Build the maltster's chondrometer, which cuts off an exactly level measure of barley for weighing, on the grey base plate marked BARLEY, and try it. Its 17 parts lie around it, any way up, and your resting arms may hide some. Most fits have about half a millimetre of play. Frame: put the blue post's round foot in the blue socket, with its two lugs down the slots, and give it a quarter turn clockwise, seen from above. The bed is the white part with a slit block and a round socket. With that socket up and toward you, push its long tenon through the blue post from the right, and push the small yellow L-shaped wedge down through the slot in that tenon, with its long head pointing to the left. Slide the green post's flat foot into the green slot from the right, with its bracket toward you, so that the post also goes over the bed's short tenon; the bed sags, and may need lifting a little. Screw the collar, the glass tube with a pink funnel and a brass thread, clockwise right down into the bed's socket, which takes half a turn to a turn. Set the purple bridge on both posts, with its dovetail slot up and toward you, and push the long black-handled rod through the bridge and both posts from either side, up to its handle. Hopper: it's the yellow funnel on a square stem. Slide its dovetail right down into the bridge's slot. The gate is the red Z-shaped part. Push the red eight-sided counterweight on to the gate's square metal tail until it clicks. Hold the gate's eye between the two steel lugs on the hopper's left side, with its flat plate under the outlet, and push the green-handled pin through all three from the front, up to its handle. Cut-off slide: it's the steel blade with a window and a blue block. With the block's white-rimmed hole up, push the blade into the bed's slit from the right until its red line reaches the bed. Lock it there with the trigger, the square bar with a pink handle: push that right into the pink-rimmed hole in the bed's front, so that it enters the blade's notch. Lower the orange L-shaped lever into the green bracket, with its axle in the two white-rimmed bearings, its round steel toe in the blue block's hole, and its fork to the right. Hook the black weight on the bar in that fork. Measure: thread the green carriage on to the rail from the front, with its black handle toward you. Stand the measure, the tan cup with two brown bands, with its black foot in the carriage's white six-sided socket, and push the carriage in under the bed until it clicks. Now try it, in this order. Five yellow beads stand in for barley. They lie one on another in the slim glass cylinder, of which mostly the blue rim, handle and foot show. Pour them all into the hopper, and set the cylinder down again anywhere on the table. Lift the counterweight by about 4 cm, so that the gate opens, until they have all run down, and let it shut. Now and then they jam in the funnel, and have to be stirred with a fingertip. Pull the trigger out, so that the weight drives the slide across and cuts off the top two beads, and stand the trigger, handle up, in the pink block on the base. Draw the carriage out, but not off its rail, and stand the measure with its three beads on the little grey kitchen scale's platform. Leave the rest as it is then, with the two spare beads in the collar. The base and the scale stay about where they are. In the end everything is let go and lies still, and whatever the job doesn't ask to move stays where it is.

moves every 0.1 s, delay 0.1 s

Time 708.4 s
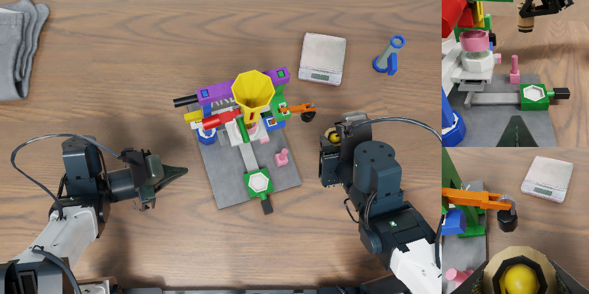C572 R556697320486557581599500517040 L486698302594520528529500404000

R513482527505496500490
R509484529505494500490
R510487534505493500490
R514489541505494500490
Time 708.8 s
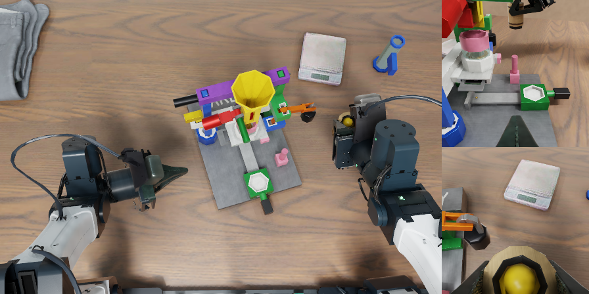C572 R564698331487557581599500516040 L486698302594520528529500404000

R509489530504494500490
R505489531504492500490
R505490537505491500490
R507492545506490500490
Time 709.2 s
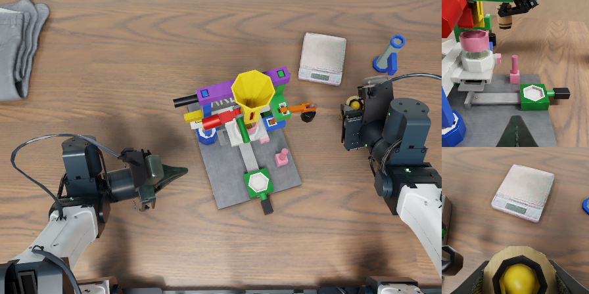C572 R568700340484557581598500520040 L486698302594520528529500404000

R504491534505491500490
R500492534505490500490
R498491540505488501490
R499494547505487501490
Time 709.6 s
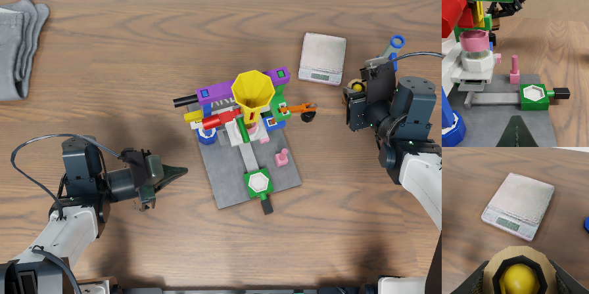C572 R570704353477557579596500528040 L486698302594520528529500404000

R499493537505489501490
R494493536506488501490
R491493540506486501490
R490495546506485501490
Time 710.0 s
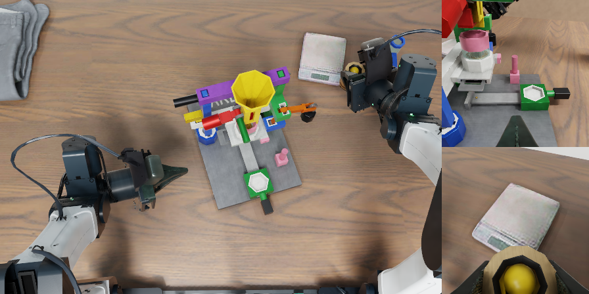C572 R570707363470556577593500536040 L486698302594520528529500404000

R492493534505488501490
R488495531504486502490
R485496533504485502490
R484496535505485502490
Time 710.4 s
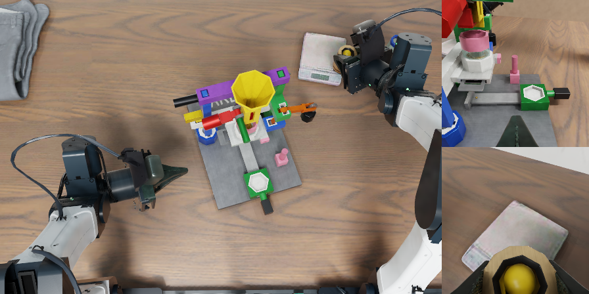C572 R567710374461555574589500546040 L486698302594520528529500404000

R483497529504486502490
R483495524504487502490
R485493521504488502490
R487491515504490502490
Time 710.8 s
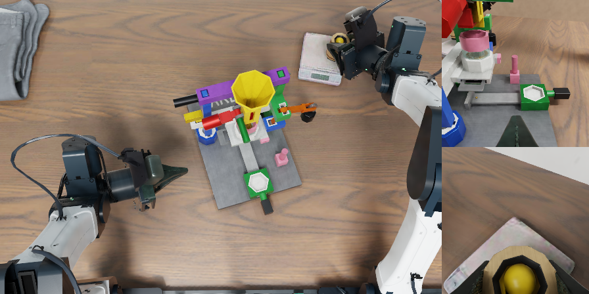C572 R565713382454554571584501554040 L486698302594520528529500404000

R488493511504492502490
R488494508503493502490
R488496508503493502490
R489494508503494502490
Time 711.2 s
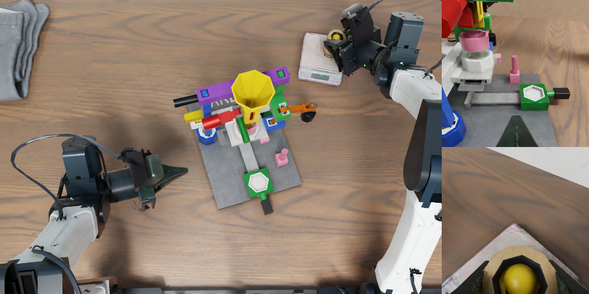C572 R564715384451553569582501557040 L486698302594520528529500404000

R489494506503494502490
R490494506503495502490
R490495506503495502490
R491493506504495502490
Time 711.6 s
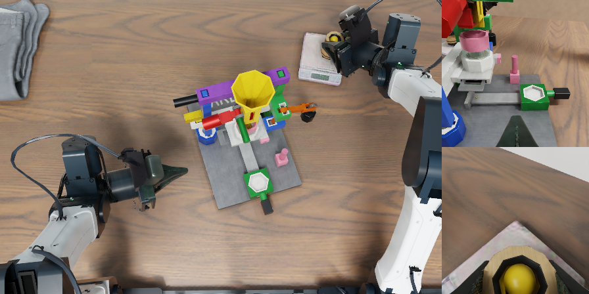C572 R564718385450553568581502558040 L486698302594520528529500404000

R491490505504496502490
R491487505504496501490
R491488504503496501490
R491488504503496501490
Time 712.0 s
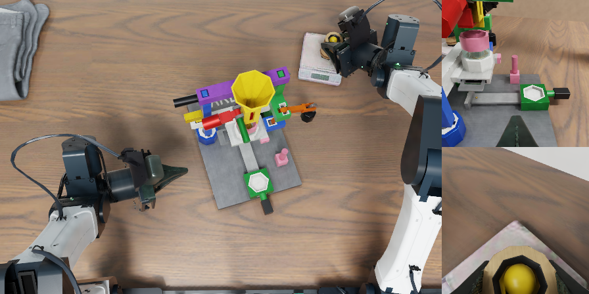C572 R564718385450553568581501559040 L486698302594520528529500404000

R491488504503496501490
R492490503503497501490
R495493502501498501490
R498496501
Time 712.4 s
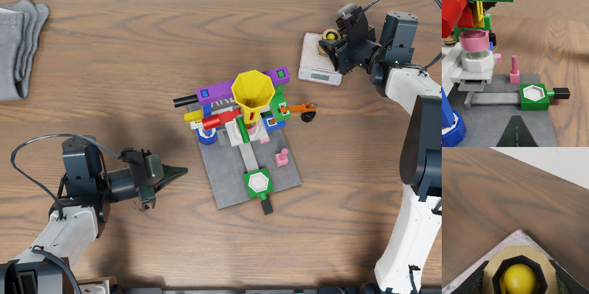C572 R562716386447551568579501561040 L486698302594520528529500404000

R500496501
hold
hold
hold
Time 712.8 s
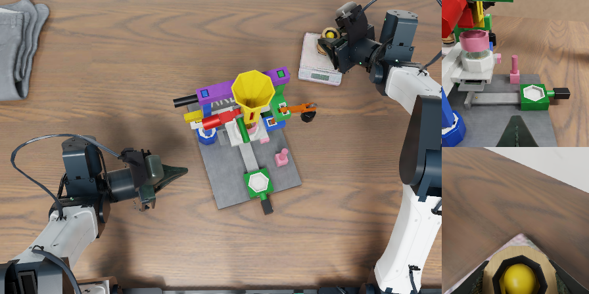C572 R561716386447551568579501561040 L486698302594520528529500404000

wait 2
R501501500
R501503500
R501505500
R501507500
R501509500
R501511500
R501512499
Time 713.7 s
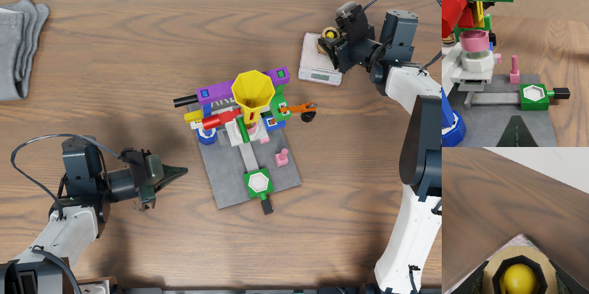C572 R561715387447550568579500561040 L486698302594520528529500404000

R501513498
R501511498499500500520
R501510498499500500520
R501510498499500500517
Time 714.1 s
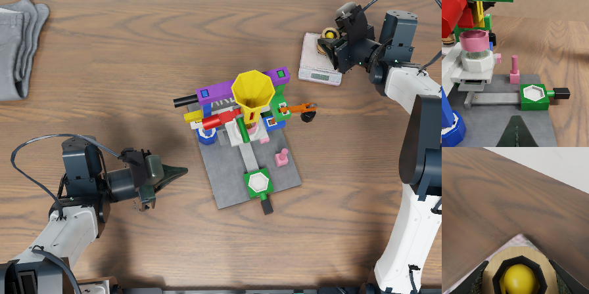C572 R561716387446550568579500562058 L486698302594520528529500404000

R501511498
R501512498
R501512497
R506506494
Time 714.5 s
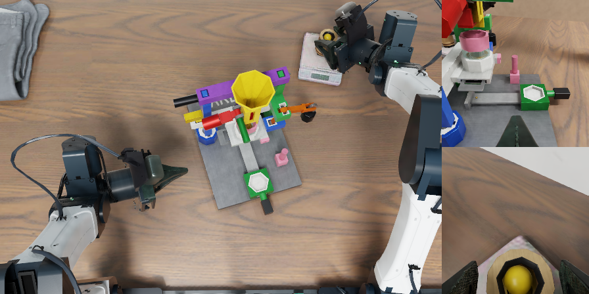C572 R561717387446550568579500562058 L486698302594520528529500404000

R510498491
R515486482
R520475474
R524459471
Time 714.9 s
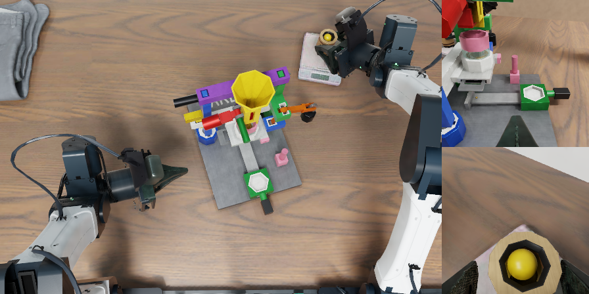C572 R564720382446553565579504562058 L486698302594520528529500404000

R524443473505501500500
R514453482506500500500
R506470488504499500500
R500487491
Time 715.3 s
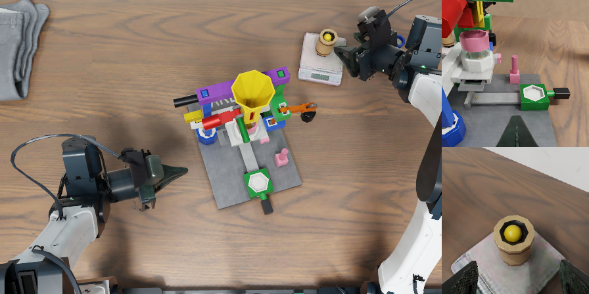C572 R570707378447550568579501561058 L486698302594520528529500404000

R499493492
R500492493
R500492493
R501490495
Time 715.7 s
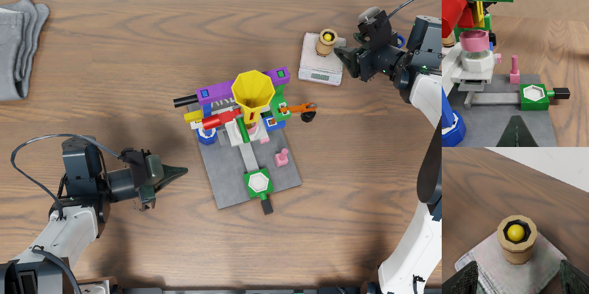C572 R569708376446551567579502562058 L486698302594520528529500404000

R501489498
R502492499
R501498499
R501502499
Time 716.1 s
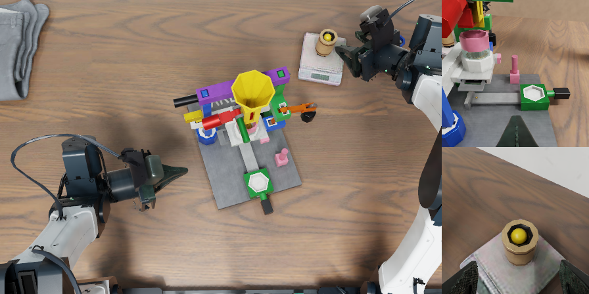C572 R570705376446550568579501562058 L486698302594520528529500404000

R501502500
hold
hold
hold
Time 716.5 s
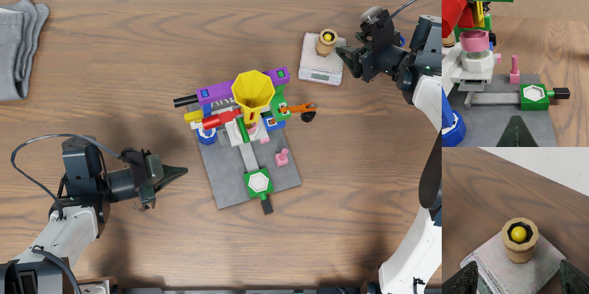C572 R570705376446550568579501562058 L487698302594520528528501404000

hold
L513506494500502504500
L525512488499505507500
L534518483496506510500
L534520483496504511500
L533521484496502513500
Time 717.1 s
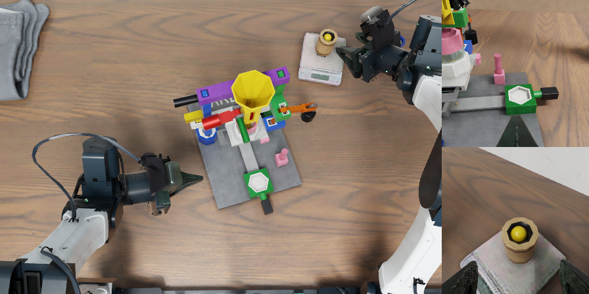C572 R570705376446550568579501562058 L497702297595526518519502402000

L529521485496500513500
L529522486497499513500
L529522487498498513500
L527522488497497513500
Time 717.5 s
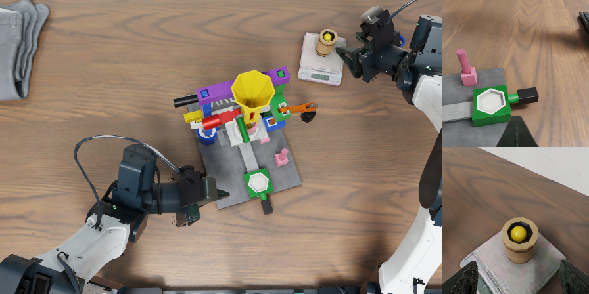C572 R570705376446550568579501562058 L509706290592537511511502401000

L526526489496496513500
L528527490497496513500
L523524494498496511500
L523521498500495510500
